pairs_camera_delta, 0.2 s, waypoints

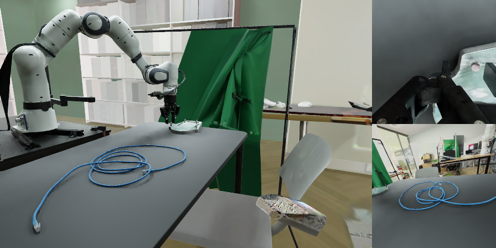R -96 -14 1422, -2 98 21, 72 -13 68, 44. Camera 354, 0 -97 -22

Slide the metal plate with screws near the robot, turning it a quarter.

position x=+4 y=+11 z=+8 rotation rx=+0.5 ry=-0.6 rz=-1.0 grip=+1
